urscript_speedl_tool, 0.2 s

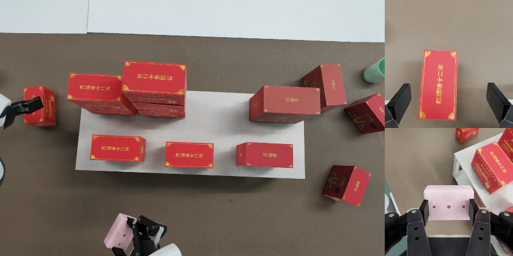R -121 518 -144, -54 79 30, 48 0 87, 54. L -477 729 177, -5 87 49, 99 -2 13, 88. Camera 876, 3 99 14, 100 -3 0

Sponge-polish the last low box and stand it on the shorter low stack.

speedl(in_tool([0.000, 0.000, 0.000, 0.00, 0.00, 0.00]), a=5) # right
rq_move(213) # right
speedl(in_tool([-0.015, -0.029, 0.077, -0.02, 0.00, 0.00]), a=5) # left
rq_move(0) # left
